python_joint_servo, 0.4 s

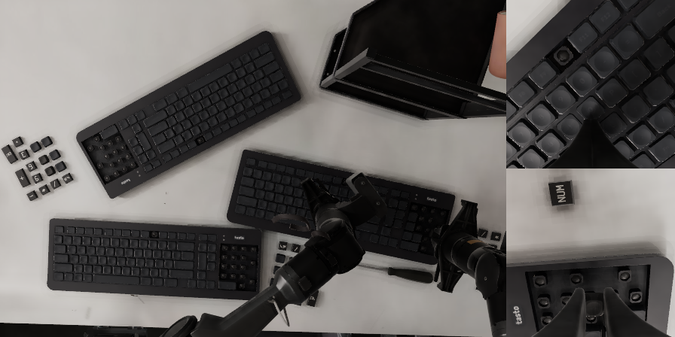R joints -7 97 -48 2 46 90, 265 -336 43, -1 1 -100, -98 20 1, 15. L joints -55 140 -121 0 65 -1, 314 -125 26, 8 -10 -99, -80 -60 0, 0. Camera 470 14 872, -10 2 -99, 3 -100 -2
right.servo_j([-0.116, 1.688, -0.842, 0.043, 0.806, 1.575])
right.gripper.move(0.015)
left.servo_j([-0.967, 2.447, -2.103, 0.009, 1.134, -0.013])
left.gripper.move(0.000)

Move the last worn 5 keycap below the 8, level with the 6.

right.servo_j([-0.484, 1.650, -0.768, 0.035, 0.782, 1.208])
right.gripper.move(0.000)
left.servo_j([-0.967, 2.488, -2.081, 0.008, 1.136, -0.012])
